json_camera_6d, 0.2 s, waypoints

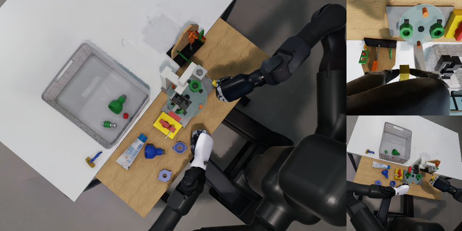R 155 -101 1116, -41 -20 89, -58 81 -9, 13, tips -30 99 159, -34 133 174, -32 94 110, -52 98 108, -68 101 103. L 88 79 1283, -47 -39 79, 71 -70 7, 23, tips -6 112 159, -5 160 167, 9 105 109, 27 109 111, 48 115 108. Camera 1351, 0 -10 -99
{"right": {"position": [0.155, -0.101, 1.116], "rotation": [0.698, 0.556, 0.452, -0.585, 0.806, -0.089], "gripper": 0.013, "thumb": [-0.030, 0.099, 0.159], "index": [-0.034, 0.133, 0.174], "middle": [-0.032, 0.094, 0.110], "ring": [-0.052, 0.098, 0.108], "little": [-0.068, 0.101, 0.103]}, "left": {"position": [0.088, 0.079, 1.283], "rotation": [-0.530, -0.592, -0.607, 0.706, -0.705, 0.071], "gripper": 0.023, "thumb": [-0.006, 0.112, 0.159], "index": [-0.005, 0.160, 0.167], "middle": [0.009, 0.105, 0.109], "ring": [0.027, 0.109, 0.111], "little": [0.048, 0.115, 0.108]}}

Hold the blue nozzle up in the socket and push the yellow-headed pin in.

{"right": {"position": [0.155, -0.100, 1.116], "rotation": [0.698, 0.555, 0.452, -0.584, 0.807, -0.088], "gripper": 0.000, "thumb": [-0.030, 0.098, 0.159], "index": [-0.034, 0.134, 0.174], "middle": [-0.032, 0.094, 0.110], "ring": [-0.052, 0.098, 0.108], "little": [-0.068, 0.101, 0.103]}, "left": {"position": [0.091, 0.078, 1.282], "rotation": [-0.532, -0.590, -0.607, 0.706, -0.705, 0.066], "gripper": 0.015, "thumb": [-0.006, 0.112, 0.159], "index": [-0.005, 0.160, 0.167], "middle": [0.009, 0.105, 0.109], "ring": [0.027, 0.109, 0.111], "little": [0.048, 0.115, 0.108]}}
